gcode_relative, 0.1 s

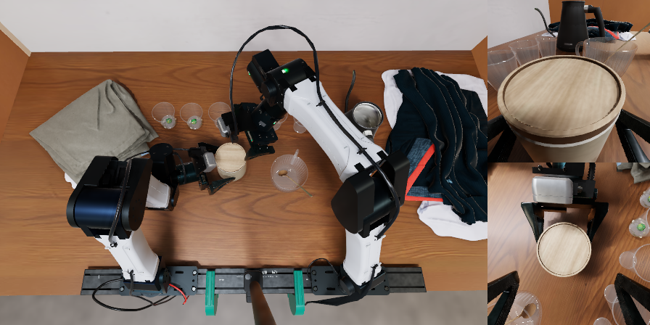R 339 33 160, -18 48 -86, 94 35 0, 95. L 312 79 59, 31 -93 -20, -95 -31 -1, 95. Camera 60 32 786, 33 -1 -94, 0 -100 0

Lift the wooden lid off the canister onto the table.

T1 G91 G1 X0.0 Y0.0 Z0.0 A0.1 B-0.2 C0.0 S95.5
T2 G91 G1 X0.4 Y-1.1 Z-0.6 A0.0 B0.0 C0.0 S95.5
